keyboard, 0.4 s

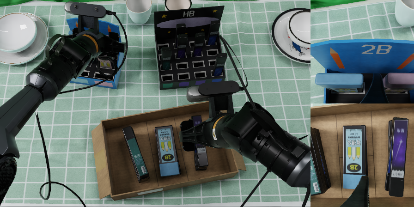R 102 690 228, -14 95 27, 98 10 15, 81. L -138 712 480, 11 73 67, 99 0 -16, 55. Camera 851, -1 92 39, 100 1 0

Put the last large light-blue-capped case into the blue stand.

R> a40 f13 w3 k3 L> a12 r34 s23 k1 l1
